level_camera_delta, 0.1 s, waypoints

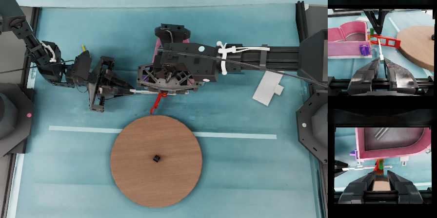R 39 746 269, 1 100 3, 100 -1 -8, 27. L -62 779 275, 98 15 -16, -16 3 -99, 7. Camera 815, 4 96 27, 100 -4 0

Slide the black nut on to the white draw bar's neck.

R496476484494505504499 L500500501500500500493
